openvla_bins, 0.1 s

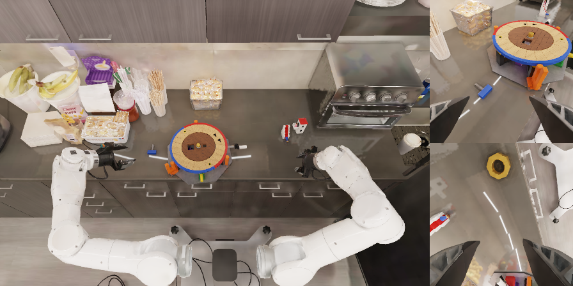R 386 95 1249, -31 13 94, -38 89 -25, 52. L -388 49 1210, 63 -10 77, 61 68 -41, 77. Camera 1234, -1 -51 -86

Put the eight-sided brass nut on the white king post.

137 132 131 122 128 140 168 128 128 128 128 128 128 254
